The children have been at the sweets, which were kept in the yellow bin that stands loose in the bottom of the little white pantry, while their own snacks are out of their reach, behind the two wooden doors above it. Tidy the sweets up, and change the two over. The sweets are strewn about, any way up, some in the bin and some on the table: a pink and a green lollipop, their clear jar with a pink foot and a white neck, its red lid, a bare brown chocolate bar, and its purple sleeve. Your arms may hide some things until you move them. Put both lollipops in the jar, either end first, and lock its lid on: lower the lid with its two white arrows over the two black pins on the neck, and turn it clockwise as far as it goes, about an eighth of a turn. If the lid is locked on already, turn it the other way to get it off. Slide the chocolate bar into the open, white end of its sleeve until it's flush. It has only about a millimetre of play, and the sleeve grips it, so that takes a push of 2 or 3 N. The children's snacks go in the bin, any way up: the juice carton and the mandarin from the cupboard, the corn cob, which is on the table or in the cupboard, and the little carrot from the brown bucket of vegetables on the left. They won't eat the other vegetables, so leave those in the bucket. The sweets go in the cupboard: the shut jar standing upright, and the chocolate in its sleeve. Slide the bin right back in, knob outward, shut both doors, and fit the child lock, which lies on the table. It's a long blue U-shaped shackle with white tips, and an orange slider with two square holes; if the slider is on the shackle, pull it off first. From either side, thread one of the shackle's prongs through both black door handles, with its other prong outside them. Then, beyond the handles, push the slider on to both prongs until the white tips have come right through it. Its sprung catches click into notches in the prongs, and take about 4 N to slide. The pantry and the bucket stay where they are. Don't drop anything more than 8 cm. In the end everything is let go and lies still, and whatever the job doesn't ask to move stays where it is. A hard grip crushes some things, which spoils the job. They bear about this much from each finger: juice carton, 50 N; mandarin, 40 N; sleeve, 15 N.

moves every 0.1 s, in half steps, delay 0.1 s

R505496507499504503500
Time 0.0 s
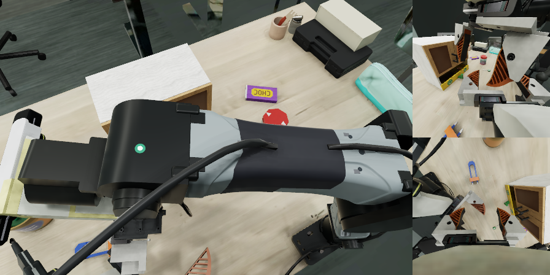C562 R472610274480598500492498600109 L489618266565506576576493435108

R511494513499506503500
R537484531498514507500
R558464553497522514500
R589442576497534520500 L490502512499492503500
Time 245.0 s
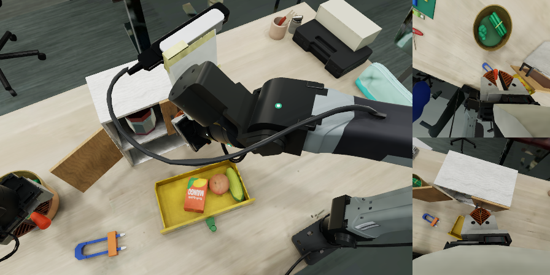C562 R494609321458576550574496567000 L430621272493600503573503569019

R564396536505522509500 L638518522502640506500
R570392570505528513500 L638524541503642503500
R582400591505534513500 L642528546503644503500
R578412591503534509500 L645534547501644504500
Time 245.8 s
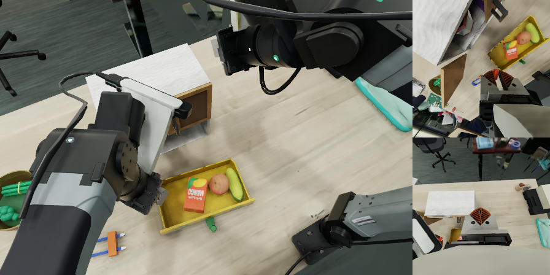C562 R511582344469568566591501542000 L476630288499600509580506440019

R511504502 L631546556488616507500
R509506495 L607544561494588502500
R509506495 L585552552496564501500
R507506495 L551556528499538498500
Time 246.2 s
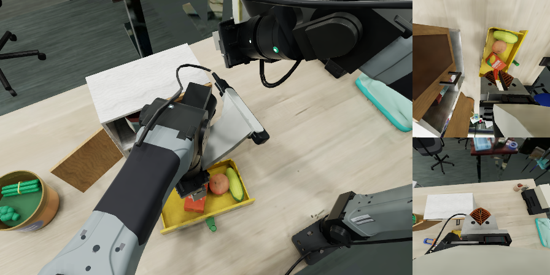C562 R512581345469568566591501541000 L496640297498600502539502408019

R507506495 L529556515501520497500
R504506494 L513544495497510499500
R502504495 L505544473490506502500
R502502495 L504538471490506502500
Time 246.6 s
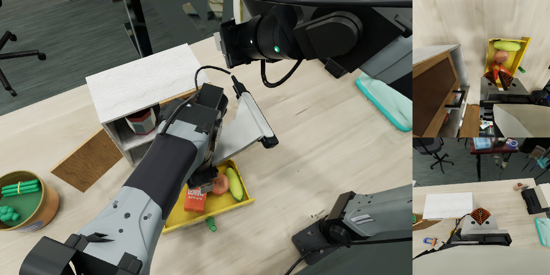C562 R512582345470569566591501541000 L497645300499600504535504407019

R503502497 L506528476492506501500
R503500497 L506520481494506500500
R503500497 L506520483494506500500
R504500499 L506520483494506500500
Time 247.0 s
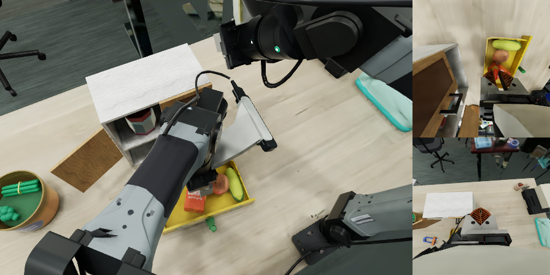C562 R512582344469569565591501542000 L497646299498600503535503406019

R504500499 L506520483494506500500
R504500499 L506516483496504499500
L505510490
L504504494
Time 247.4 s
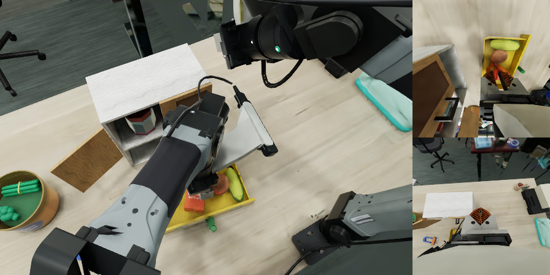C562 R512582344469569565591501542000 L498648297498600500533501406019

hold
R502504499
R500506500
R500506500
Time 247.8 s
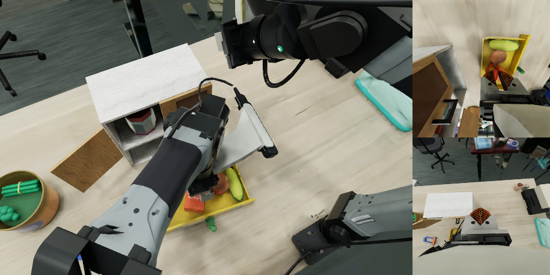C562 R513582344469569565591501542000 L498648296498600500533501406019

hold
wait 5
L496494499500502500500
L490490497500506500500
L476484494500514500500
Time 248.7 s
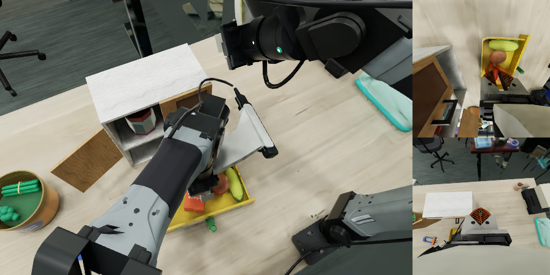C562 R513582344469569565591501542000 L498648296498600500532500405019

L462480490500522500500
L442478487502532499500
L427476486506538498500
L426484484506538500500
